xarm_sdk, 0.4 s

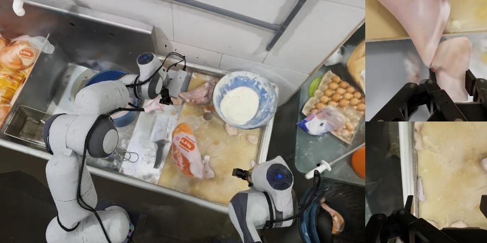R 321 -190 467, 9 0 -100, 0 100 0, 87. L 627 215 268, -3 -30 -95, -100 7 0, 40. Camera 154 30 1518, 29 8 -95, 27 -96 0
right.set_servo_cartesian([320.7, -190.1, 466.7, -180.0, 5.0, 179.9])
right.set_gripper_position(841)
left.set_servo_cartesian([627.3, 215.5, 267.9, 179.7, -17.5, -94.0])
left.set_gripper_position(389)

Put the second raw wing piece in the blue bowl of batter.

right.set_servo_cartesian([320.9, -190.1, 466.8, -180.0, 5.0, 179.9])
right.set_gripper_position(847)
left.set_servo_cartesian([615.9, 215.0, 340.7, 180.4, -17.8, -103.8])
left.set_gripper_position(9)
